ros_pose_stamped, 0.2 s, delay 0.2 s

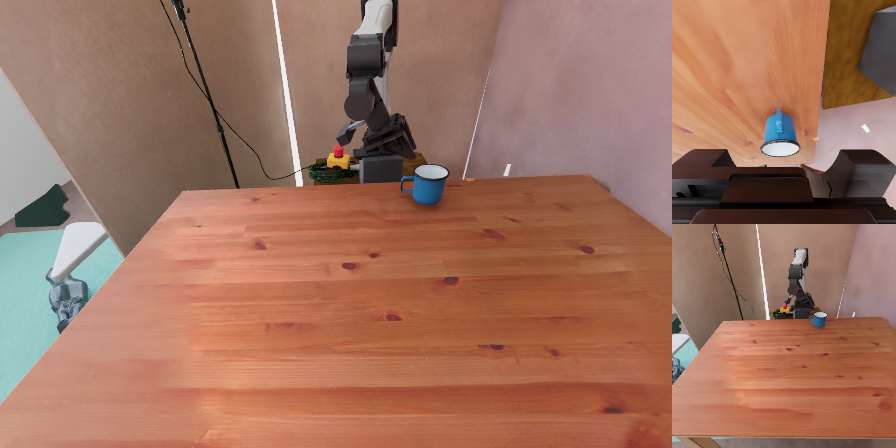R 330 21 138, 8 45 -89, -96 27 4, 51. Camera 994 -177 419, -80 0 -59, 4 100 -6
pose: {position: {x: 0.3297, y: 0.0212, z: 0.1384}, orientation: {x: -0.583, y: 0.778, z: 0.158, w: 0.173}}
gripper: {position: 0.0514}

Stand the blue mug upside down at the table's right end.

pose: {position: {x: 0.3334, y: 0.0049, z: 0.0843}, orientation: {x: -0.587, y: 0.747, z: 0.205, w: 0.237}}
gripper: {position: 0.0503}
